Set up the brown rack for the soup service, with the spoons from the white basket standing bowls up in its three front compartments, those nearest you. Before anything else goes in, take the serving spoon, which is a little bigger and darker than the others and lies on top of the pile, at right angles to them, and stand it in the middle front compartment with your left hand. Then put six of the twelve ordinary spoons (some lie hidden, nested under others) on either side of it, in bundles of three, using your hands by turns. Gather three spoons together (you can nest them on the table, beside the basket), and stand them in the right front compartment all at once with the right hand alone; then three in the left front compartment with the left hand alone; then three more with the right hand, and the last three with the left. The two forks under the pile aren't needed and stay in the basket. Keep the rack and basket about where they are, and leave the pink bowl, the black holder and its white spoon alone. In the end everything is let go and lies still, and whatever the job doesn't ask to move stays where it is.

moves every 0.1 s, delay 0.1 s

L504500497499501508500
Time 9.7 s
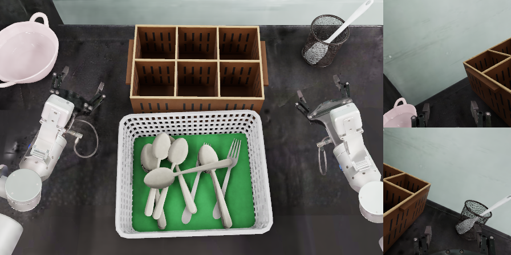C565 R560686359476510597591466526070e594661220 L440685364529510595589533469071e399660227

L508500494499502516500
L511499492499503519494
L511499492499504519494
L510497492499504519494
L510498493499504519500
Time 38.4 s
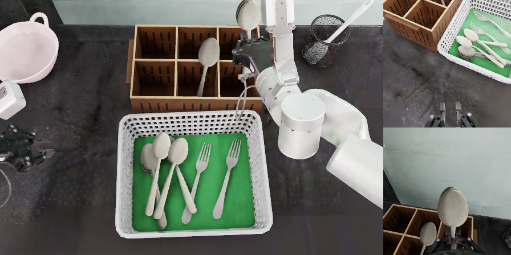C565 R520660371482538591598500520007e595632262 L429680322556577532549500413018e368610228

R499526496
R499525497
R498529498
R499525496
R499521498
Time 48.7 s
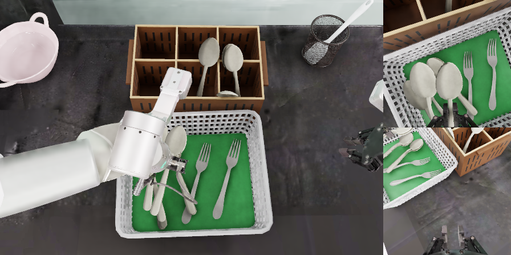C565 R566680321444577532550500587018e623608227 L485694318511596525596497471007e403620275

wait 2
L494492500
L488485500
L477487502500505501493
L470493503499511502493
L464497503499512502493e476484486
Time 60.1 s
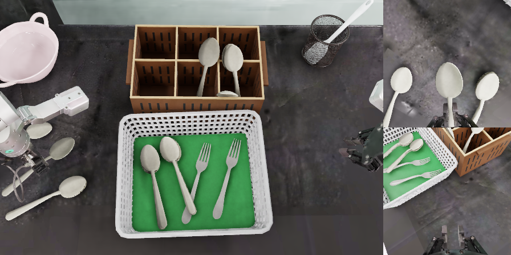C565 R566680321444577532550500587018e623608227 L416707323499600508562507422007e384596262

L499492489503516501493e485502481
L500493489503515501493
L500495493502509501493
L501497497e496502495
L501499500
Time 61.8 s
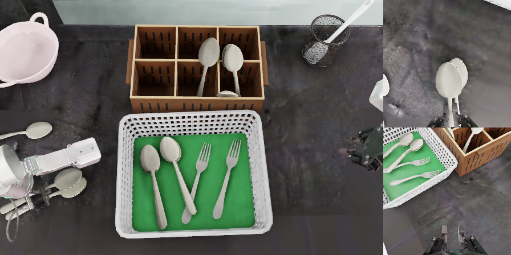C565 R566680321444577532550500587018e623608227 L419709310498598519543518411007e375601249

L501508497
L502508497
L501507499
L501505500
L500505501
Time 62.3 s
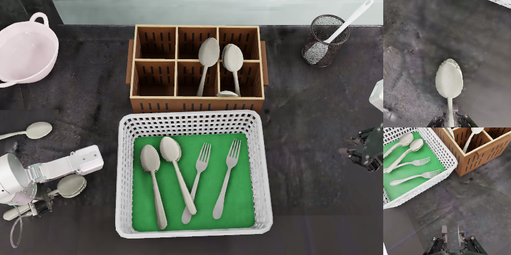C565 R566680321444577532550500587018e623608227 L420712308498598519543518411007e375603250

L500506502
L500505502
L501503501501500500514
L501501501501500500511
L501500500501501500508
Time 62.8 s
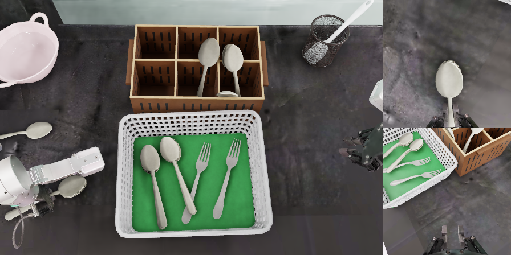C565 R566680321444577532550500587018e623608227 L420714308498598519543518411016e376604251

hold
hold
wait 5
L500501500494499504500
L500502500487498508500
L503501504486498509505
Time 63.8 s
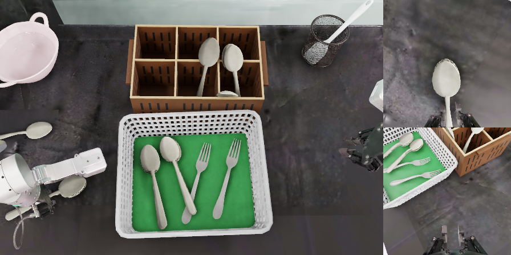C565 R566680321444577532550500587018e623608227 L419715307494599513543514411017e378603254

L503501505487498509505
L502501504487498510500
L501502503486498510500
L502502503492499506500
L500502504
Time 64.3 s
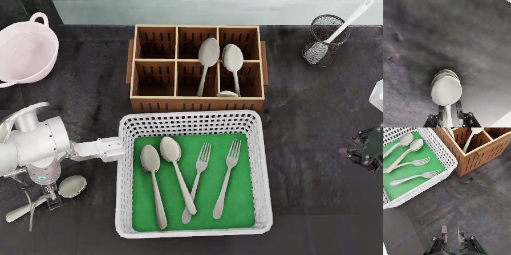C565 R566680321444577532550500587018e623608227 L421716307478597489545500411021e392603270

L499502500500500501478
L500502500500500500478
L500501499500500500489
L500501499500500500493
L501501499500500500493e503497502
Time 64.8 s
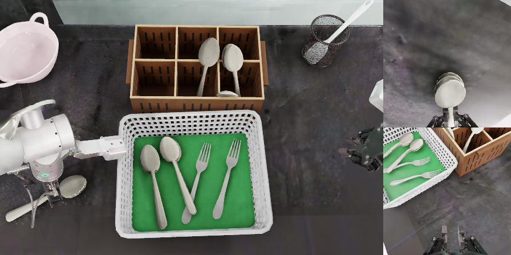C565 R566680321444577532550500587018e623608227 L420717308477597489545500411007e394602272

L501501499500500500493e503497502
L500492499
L500484499
L500473502507495498493
L500468503514491496493
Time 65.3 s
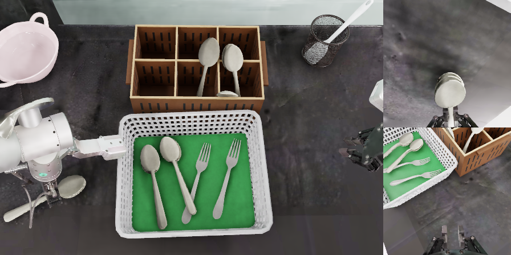C565 R566680321444577532550500587018e623608227 L420711308477597492547504412007e391600269

L502465501516490494493
L503464500515490493493e471491463
L501477501509494496493
L500491503503499499493
L501498501
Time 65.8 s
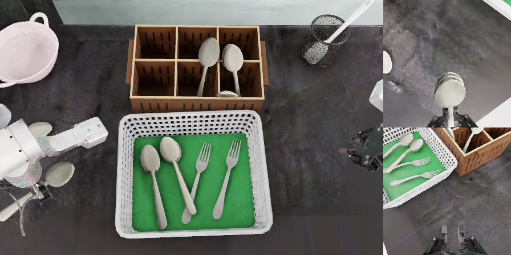C565 R566680321444577532550500587018e623608227 L420699308485599508558515420007e379598256

L501499502
L500499501
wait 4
L512487514506495497493
L523474527512491494493
L529469532514492493493
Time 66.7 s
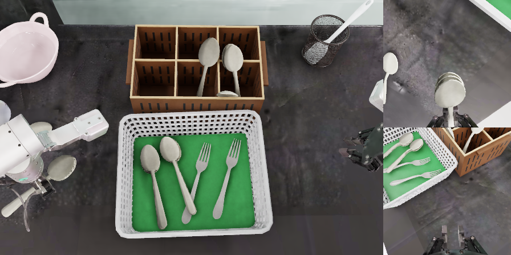C565 R566680321444577532550500587018e623608227 L424695312487598513562518424008e380597256

L529470531514492493493e505488506
L530469532513492492493e508482509
L527466534514492493493
L527467534514491492493
L529468532513492491493
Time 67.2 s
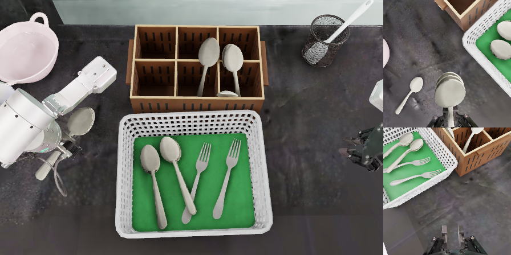C565 R566680321444577532550500587018e623608227 L438680328497594535577525442008e382594259

L529467532513493491493
L529467533513492491493
L529468533512492490493
L530469533512493489493
L527477530511494490493
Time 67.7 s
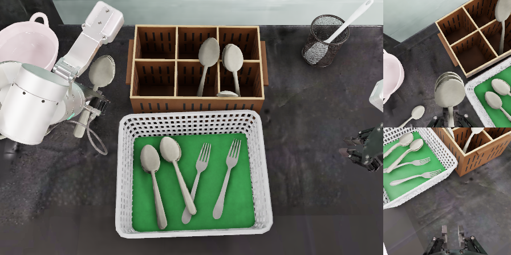C565 R566680321444577532550500587018e623608227 L453663345506583556589520459008e386592264

L524485526509495492493
L520491521507495493493
L521496523507496493493
L523501525507496492493
L523503522506496492493
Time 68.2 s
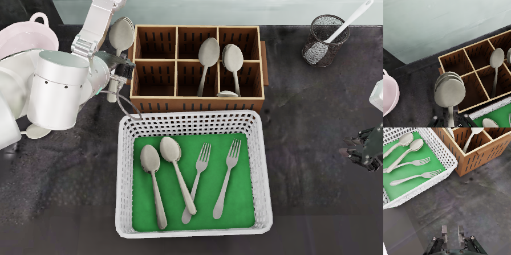C565 R566680321444577532550500587018e623608227 L465657358512571569595512471008e392594269

L514503512503498496493
L511503510502499497493
L512501513504498495493
L512502511503498495493
L510503508502499497493
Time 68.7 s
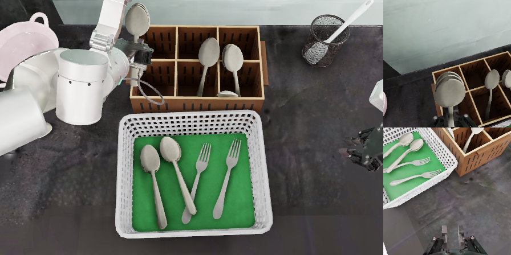C565 R566680321444577532550500587018e623608227 L472657365515565575597505476008e397598274

L508502508502499498493
L508502506502499498493
L507501505502499498493
L506501505501499498493
L506501506501499498493
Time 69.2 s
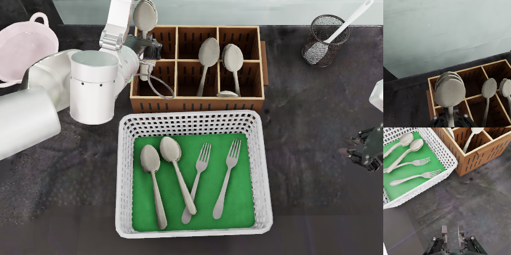C565 R566680321444577532550500587018e623608227 L476658369516561577598502478008e400600276

L506501505501500498493
L504501502
hold
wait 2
L502515500
L503530499
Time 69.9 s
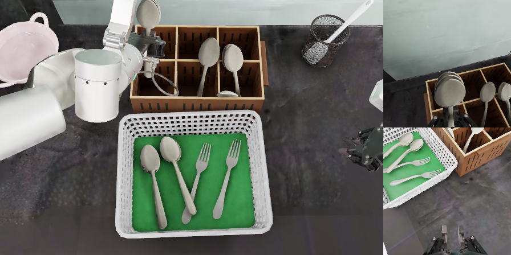C565 R566680321444577532550500587018e623608227 L477659370517560578598500478008e401601276

L502530497
L501529497
L501532499
L501530497
L501527497
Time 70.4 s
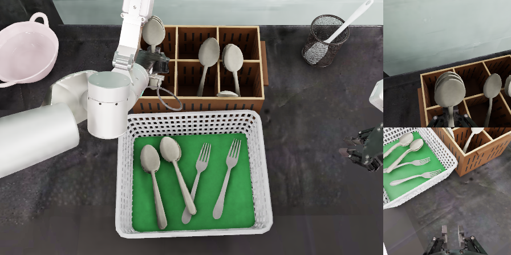C565 R566680321444577532550500587018e623608227 L478675370517560578598500478008e404608277

L500524499
L499526498
L500517499e502513499
L500514499e502512499
L500513499
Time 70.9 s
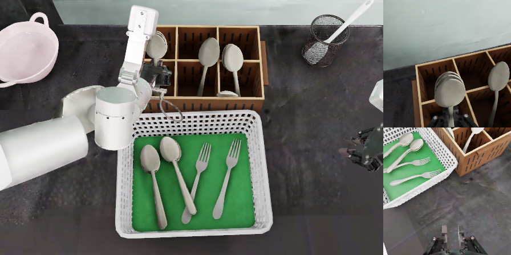C565 R566680321444577532550500587018e623608227 L478683370517560578598500478008e406613278

L500512499
L500510499
L500509499
L500506499
L500507499
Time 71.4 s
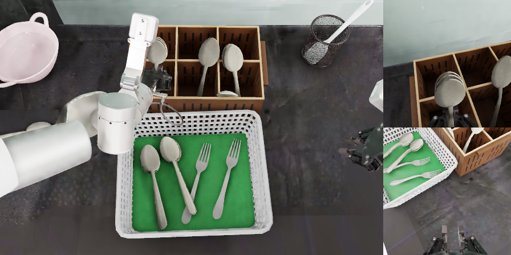C565 R566680321444577532550500587018e623608227 L478687370517560578598500478008e407616278

L500508500
L500508499
L500505499499500500518
L500502499499500500518
L500502499499500500514
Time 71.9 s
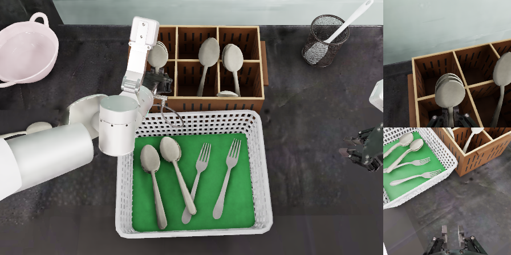C565 R566680321444577532550500587018e623608227 L478690370517560578598500478021e407617278

hold
hold
hold
hold
hold
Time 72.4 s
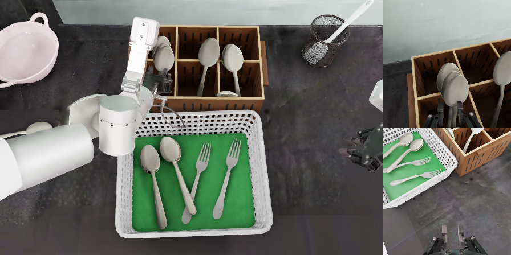C565 R566680321444577532550500587018e623609227 L478690370517561577598500478024e407616278

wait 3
R485501499497503500500 L499493495
R470501498494506500500 L498486489
R460499496494505500500 L497481488
R475498498497503500500 L498487493
R475498498496503500500 L496489492
R470500498494506500500 L494487488
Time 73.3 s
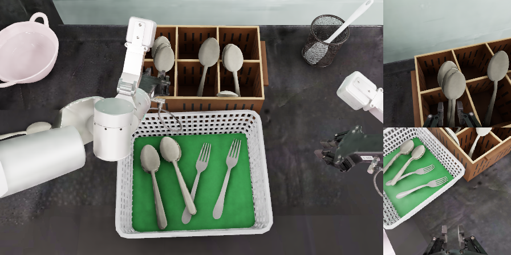C565 R554680321448580530558508581018e622610231 L477685365517561577598500478024e403614276

R460499496494505500500 L492484486
R476501497496503500500 L495489492
R475503496496503500500 L490494490498505502500
R470506497494506499500 L483496483496509504500
R460506494493505500500 L475494482496510504500
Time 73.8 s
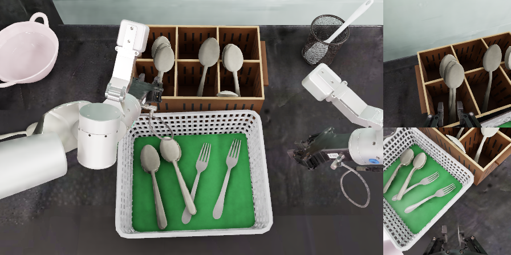C565 R540681320451583528567515573018e619614239 L474681359520564575596501473024e396610272

R476504496496503500500 L484496489497506502500
R476505496496503500500 L482497489498506502500
R471509497494507499500 L480499481497510503500
R462510495493506500500 L471499480496510504500e475494473
R476506496496503500500 L482498488498506502500e484498482
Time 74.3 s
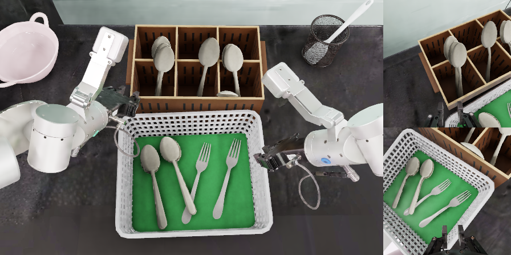C565 R525684319455586525574521564018e612620249 L464680350528570566590504457024e386605264

R477506497496504500500e487500516 L483497489498506500495
R471509497494507499500e482501522 L480499481497511501495
R464509497494506498500 L471499480497511503500
R477505498497503499500 L482499488498506502500
R477506498497504500500 L482498488499506501500
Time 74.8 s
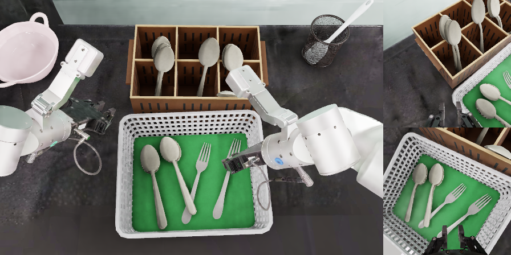C565 R510688317458588520580526554018e602624259 L453680342536574556582504442020e377602252

R471509499495507499500 L479499482498511501500
R463510495494507499500 L471500480497511501500
R477506497497504499500 L481498489499506501500
R477506498497504499500 L481499489499506500500
R471508498495507499500 L479499482499511500500
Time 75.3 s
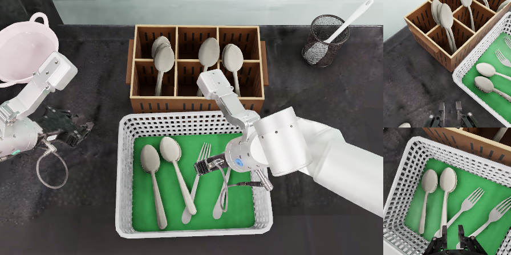C565 R499692317462590519586528543018e592627266 L444680334544576547571503429020e372601243

R465508496494506499500 L472499483499509500500
R478506498496504499500 L482499490500506500500
R482505498498504499500 L485499492500505500500
R483505499498504499500 L487499490500506499500
R481505496497503500500e481512502 L486499492500505499500
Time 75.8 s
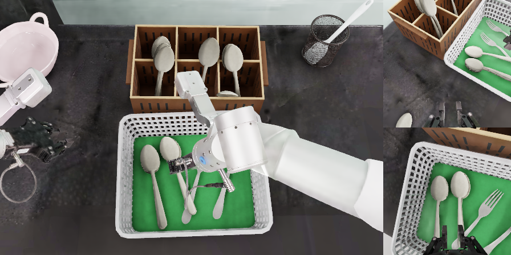C565 R485695316465592516590529531018e581630271 L435680326552577537558501418020e369600235

R486505498497503500500e484512500 L489500493500504500500
R488504497497502500500 L491499495500503500500
R491503498498502500500 L493499496500503500500
R491503498 L493499497
R492503498499502499500 L494500497500502500500
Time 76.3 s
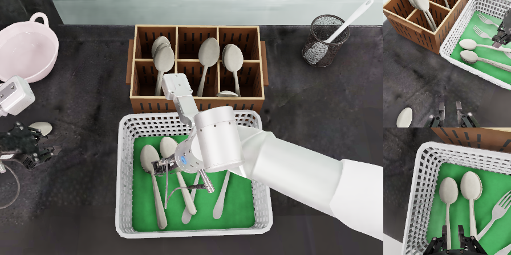C565 R480696316466593514592530526018e574633273 L431680323554577534553500415020e368601232

R493503499 L495500496500503499500
R492503498499501500500 L494500496
R495502499 L495500498
R498502498
R500502499
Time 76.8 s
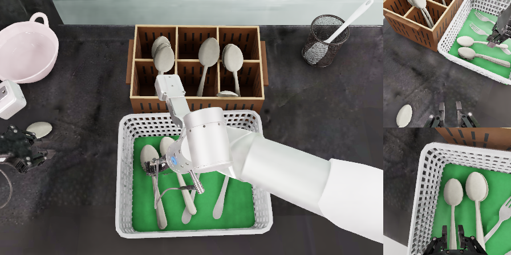C565 R478697316467593514592530524018e571634273 L429680322556577532550499414020e368601231

hold
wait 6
R497510501498501498500
R494521502496502497500
R493525501496501496500
R494524502496501496500
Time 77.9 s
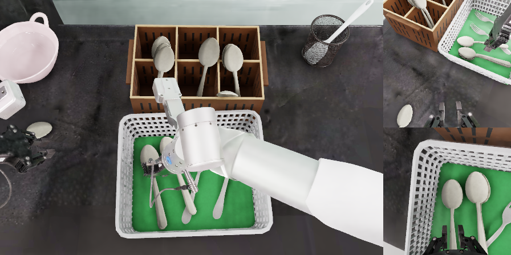C565 R476703317470595511594528522018e567635274 L429680322556577532550500414020e368601231

R494521501498501498500e484512496
R494519501e488514493
R494517499
R495514500
R497511500
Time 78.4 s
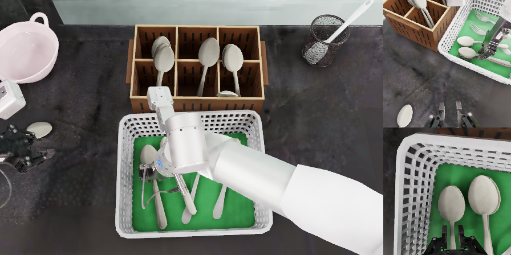C565 R473713318472596509595526520018e560640272 L429680322556577532550500414020e368601231

R498508499
R499504500499499500482
R499501500499499500482
R499500501500500500491e499504497
R500499501500500500493e500504497
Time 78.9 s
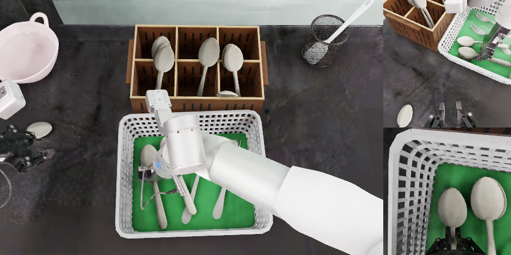C565 R473715318472596508595525521007e558641272 L429680322556577532550500414020e368601231

R500499499500500501493
R500499500500500501493
R501491501
R502482501
R504468502503500504493
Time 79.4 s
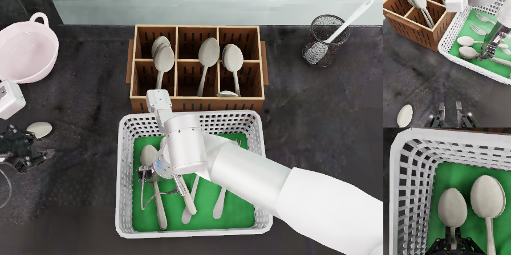C565 R473713317472596507594526520007e561641272 L429680322556577532550500414020e368601231

R505460503505500507493
R506455504505500508493
R506453504505500509493
R504470504504500505493
R503490503
